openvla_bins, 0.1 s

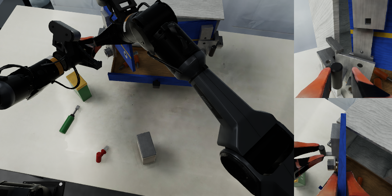R -69 -175 562, -36 -25 90, 88 -42 24, 8. L -159 -167 660, 53 -54 65, 83 50 -25, 24. Camera 704, 1 -47 -88

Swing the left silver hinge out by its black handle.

128 128 130 124 131 126 0 127 128 128 128 128 125 60
